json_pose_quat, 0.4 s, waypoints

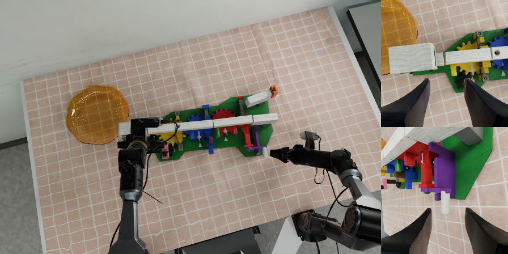R 264 -258 89, 40 59 -70, -12 -72 -68, 44. L 423 182 183, 41 -12 -90, -27 -96 1, 46. Camera 167 97 1180, 25 -7 -97, -27 -96 0
{"right": {"position": [0.264, -0.258, 0.089], "rotation": [0.350, -0.912, 0.132, -0.168], "gripper": 0.044}, "left": {"position": [0.423, 0.182, 0.183], "rotation": [0.033, 0.966, -0.134, 0.217], "gripper": 0.046}}

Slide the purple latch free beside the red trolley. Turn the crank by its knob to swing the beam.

{"right": {"position": [0.260, -0.252, 0.086], "rotation": [0.367, -0.907, 0.134, -0.158], "gripper": 0.043}, "left": {"position": [0.367, 0.140, 0.160], "rotation": [0.035, 0.967, -0.196, 0.160], "gripper": 0.040}}
